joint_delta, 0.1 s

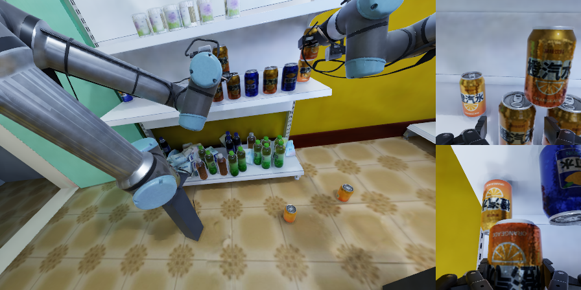R joints 122 -79 110 -191 -102 5, 553 -52 888, 89 30 -34, -32 95 0, 67. L joints -128 -75 -144 4 146 -210, 347 320 833, 88 36 -32, 38 -93 0, 74. Camera -261 41 997, 70 37 -61, 34 -92 -17

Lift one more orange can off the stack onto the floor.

R482506527466517493459 L500500500500500500499
